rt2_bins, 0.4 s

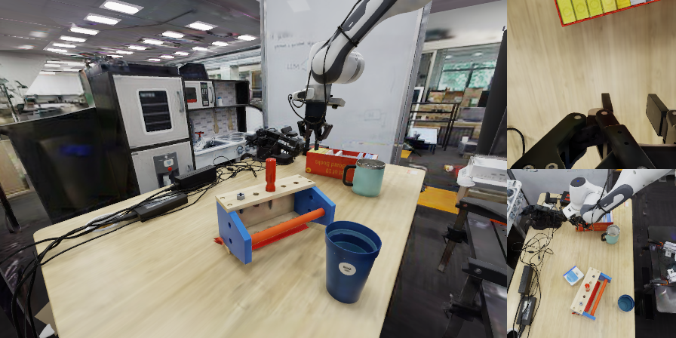R 645 -145 143, 2 1 -100, -99 16 -2, 38. Camera 313 604 342, 60 -72 -34, -77 -64 -1

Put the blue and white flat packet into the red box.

0 141 168 124 128 128 109 117
